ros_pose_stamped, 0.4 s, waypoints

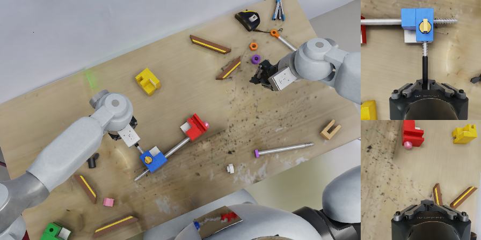R 391 -318 139, 28 27 -92, 93 16 33, 0. L 419 109 48, 0 -1 -100, -24 97 -1, 12. Camera 145 41 1239, 20 -9 -98, -42 -91 0
right_pose: {position: {x: 0.3910, y: -0.3177, z: 0.1390}, orientation: {x: 0.619, y: 0.760, z: 0.196, w: 0.024}}
right_gripper: {position: 0.0000}
left_pose: {position: {x: 0.4187, y: 0.1092, z: 0.0483}, orientation: {x: -0.118, y: 0.993, z: -0.003, w: 0.001}}
left_gripper: {position: 0.0123}

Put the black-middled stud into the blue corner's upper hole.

right_pose: {position: {x: 0.3911, y: -0.3177, z: 0.1390}, orientation: {x: 0.619, y: 0.760, z: 0.196, w: 0.025}}
left_pose: {position: {x: 0.4150, y: 0.1071, z: 0.0490}, orientation: {x: -0.122, y: 0.993, z: -0.004, w: 0.000}}
left_gripper: {position: 0.0000}
